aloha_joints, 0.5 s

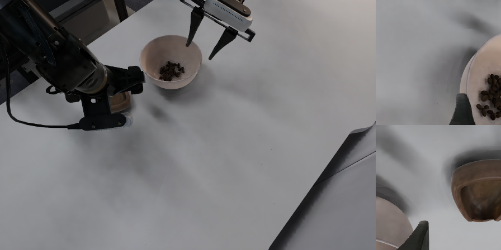R joints 8 113 -63 21 61 36, 267 -195 79, -33 32 -89, -66 -75 -3, 98. L joints -25 126 -88 -46 53 69, 363 -5 121, -7 -60 -79, -90 -30 31, 49. Camera 611 -330 545, -30 34 -89, 75 66 0
[-0.434, 2.195, -1.536, -0.805, 0.933, 1.208, 0.49, 0.140, 1.976, -1.103, 0.362, 1.068, 0.624, 0.99]

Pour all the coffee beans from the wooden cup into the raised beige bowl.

[-0.389, 2.149, -1.598, -0.745, 1.113, 1.132, 0.50, 0.143, 1.874, -1.064, 0.359, 1.106, 0.657, 1.00]
